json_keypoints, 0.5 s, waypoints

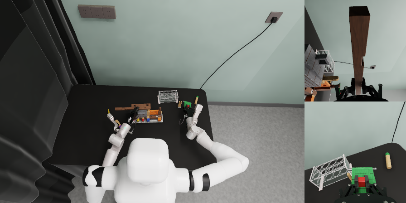R 575 -293 133, 96 0 -27, -8 -96 -28, 14. L 473 82 238, 91 -42 1, -1 0 100, 14. Camera -137 -11 1309, 53 0 -85, 3 -100 3
{"right": {"points": [459.2, -293.3, 165.1, 576.1, -277.3, 137.3, 573.3, -309.6, 127.7]}, "left": {"points": [364.1, 132.2, 237.2, 472.8, 81.6, 255.2, 473.2, 81.8, 221.3]}}

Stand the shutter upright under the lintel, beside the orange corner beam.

{"right": {"points": [333.9, -199.5, 185.3, 452.5, -182.0, 174.4, 451.3, -194.4, 158.8]}, "left": {"points": [364.1, 132.2, 237.1, 472.9, 81.7, 248.3, 473.1, 81.8, 228.3]}}
